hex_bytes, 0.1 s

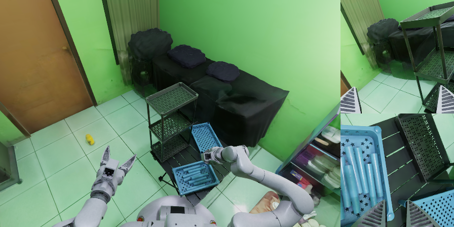R 242 978 563, -23 87 43, -10 -46 88, 29. L -208 701 428, 6 34 94, 95 27 -16, 119. Camera 1187, 2 72 70, 100 -2 0

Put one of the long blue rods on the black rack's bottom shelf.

7FF7BF83F8967E97ACC17800800800800800800025
